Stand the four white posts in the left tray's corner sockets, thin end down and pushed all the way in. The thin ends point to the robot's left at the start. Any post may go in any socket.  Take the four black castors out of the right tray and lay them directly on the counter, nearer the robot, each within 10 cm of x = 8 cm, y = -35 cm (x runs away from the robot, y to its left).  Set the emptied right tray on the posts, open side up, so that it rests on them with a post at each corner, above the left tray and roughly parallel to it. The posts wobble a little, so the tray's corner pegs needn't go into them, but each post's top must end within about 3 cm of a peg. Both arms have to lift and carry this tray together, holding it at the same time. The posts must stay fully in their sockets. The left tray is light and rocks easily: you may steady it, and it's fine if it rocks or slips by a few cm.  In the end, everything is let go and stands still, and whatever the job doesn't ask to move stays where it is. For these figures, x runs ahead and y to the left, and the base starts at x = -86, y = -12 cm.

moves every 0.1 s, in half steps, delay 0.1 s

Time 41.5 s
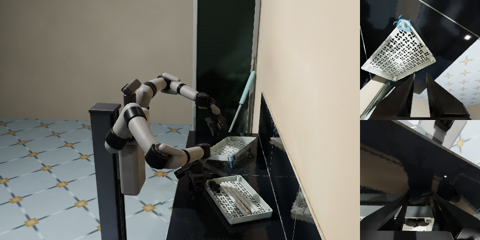C520 R520731630499600500470500595053e479652562 L549693712505599513405509469025e477626747

R504498501
hold
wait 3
R502498500500500498514
R502498500500500498511
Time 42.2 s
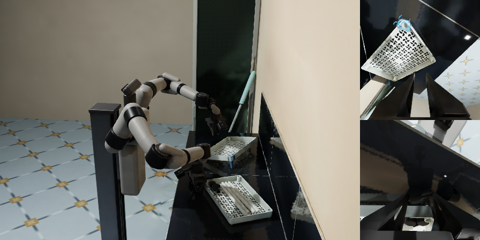C520 R521731630500600500471500596054e479652563 L549693712505599513405509469025e477626747

R500496500500500500507
R498494500
R498484500
R498474500
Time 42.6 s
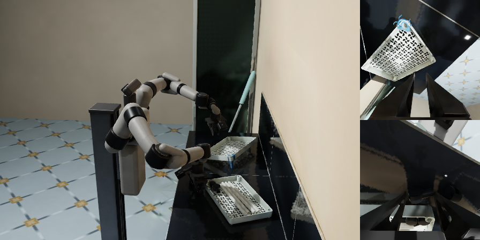C520 R521731630500600500471500596063e479651563 L549693712505599513405509469025e477626747

R500440500
R500412500500502500500
R515424492500522498494
R531448488497542496494
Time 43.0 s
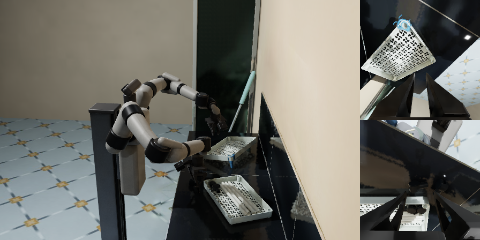C520 R521720631499600501474499597062e478645562 L549693712505599513405509469025e477626747

R534474485498558498489
R535484487498564500489
R533492487498566502489
R533496487500568502489
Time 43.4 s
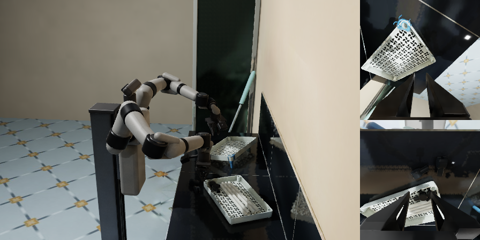C520 R529715629501600500517499599046e476641561 L549693712505599513405509469025e477626747

R533494489500568502489
R531494488500568502490
R531496490498566502495
R529496494500566502500
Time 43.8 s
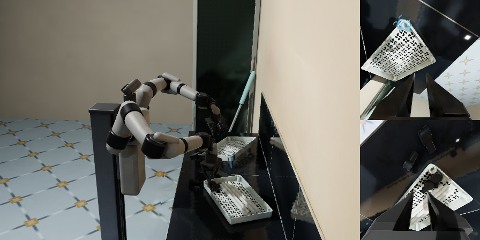C520 R537715625501600500564499577030e476641561 L549693712505599513405509469025e477626747

R532494499500566502500
R534494497500566502500
R524502499502548502500
R514510502502530502500
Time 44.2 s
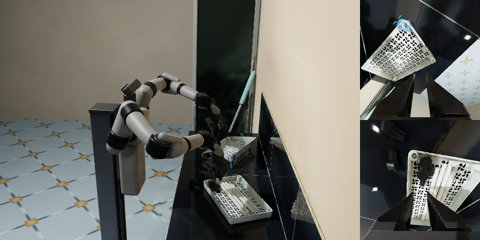C520 R544715623501600499592500539029e480642564 L549693712505599513405509469025e477626747

R507524505502514502500e514506512
R501534506e509508509
R493522505
R497502505
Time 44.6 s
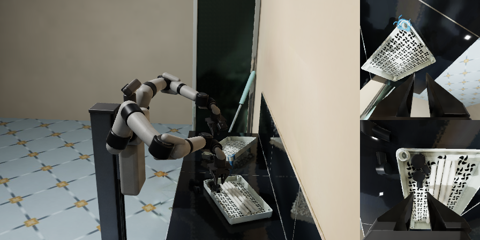C520 R546720623501600499596500530029e482644566 L549693712505599513405509469025e477626747

R497498505
R497498505
R497498505
R497498505
R497498505
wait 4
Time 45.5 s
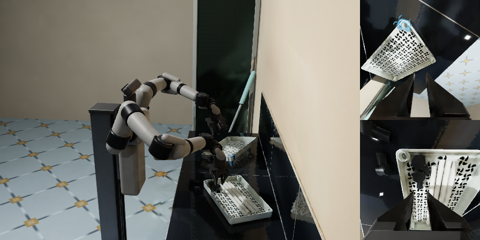C520 R546720623500600499596500529029e482645566 L549693712505599513405509469025e477626747

R499516504500508500500
R497534508500516500500
R493546507500510502500
R496546501
R500530498
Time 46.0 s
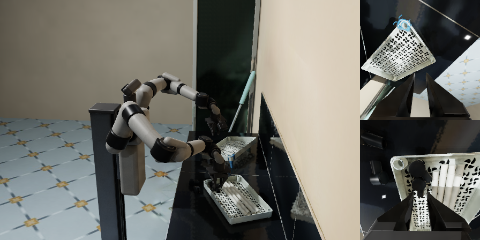C520 R545727625500600500597500524029e484648567 L549693712505599513405509469025e477626747

R502518498
R502508500
R503502495
R502500498498500500494
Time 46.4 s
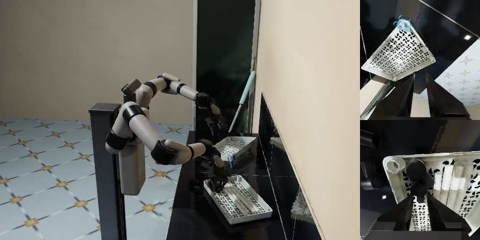C520 R545730625500600500597500523029e484650568 L549693712505599513405509469025e477626747

R502500498498500500494
R501500496498500498489
R501500496498502498489
R499500496500502500490
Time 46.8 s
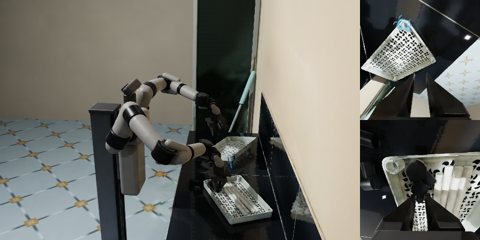C520 R545730625500600500597500524018e485650568 L549693712505599513405509469025e477626747

R501498496500500500491
R501498496500500500494
R501500496498500500495
R502486498500500500504
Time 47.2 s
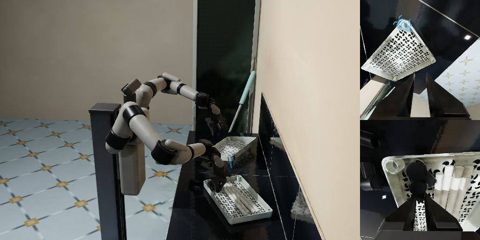C520 R545730625500600500597500523016e484650568 L549693712505599513405509469025e477626747

R500470498
R501442496
R507414495
R511436492
